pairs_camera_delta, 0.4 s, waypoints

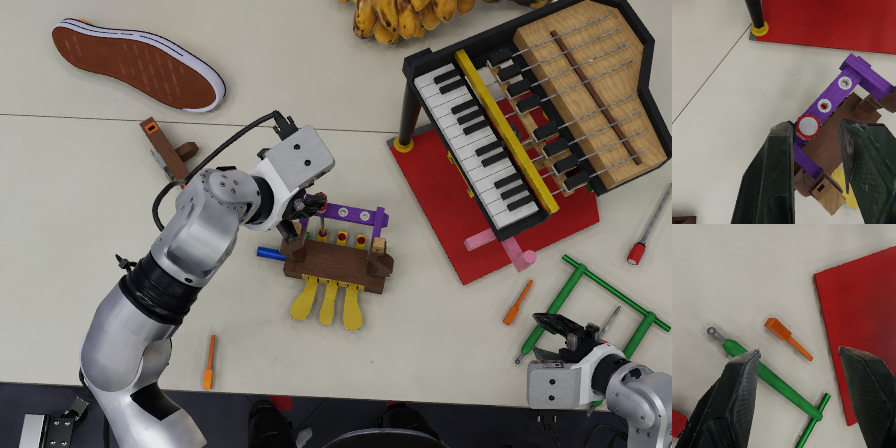R 257 140 843, -43 -25 87, -8 -95 -31, 45. L -25 -37 784, 55 -10 83, 54 80 -26, 23. Camera 933, 0 -31 -95

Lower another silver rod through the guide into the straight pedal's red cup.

R: position x=+35 y=+30 z=+5 rotation rx=-2.5 ry=+21.2 rz=-17.0 grip=-1 | L: position x=-1 y=-1 z=+0 rotation rx=+0.1 ry=-0.1 rz=-0.1 grip=-1
